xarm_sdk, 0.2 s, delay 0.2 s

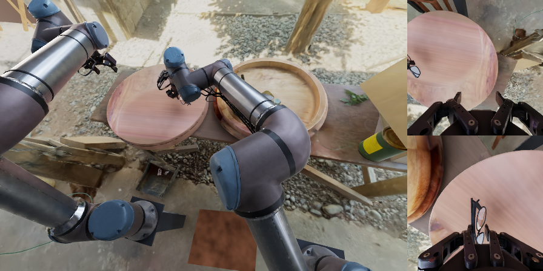R 620 331 114, 24 23 -94, -70 72 0, 37. L 594 670 264, 20 5 -98, -24 97 0, 87. Camera 78 0 764, 43 20 -88, 23 -97 -11
right.set_servo_cartesian([620.4, 330.9, 113.7, -179.9, 19.4, -135.8])
right.set_gripper_position(357)
left.set_servo_cartesian([594.1, 670.2, 263.7, -179.9, 11.9, -166.2])
left.set_gripper_position(846)

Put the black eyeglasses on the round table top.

right.set_servo_cartesian([620.1, 335.8, 83.7, -179.9, 19.4, -135.8])
right.set_gripper_position(0)
left.set_servo_cartesian([594.0, 670.0, 263.7, -179.9, 11.9, -166.2])
left.set_gripper_position(848)
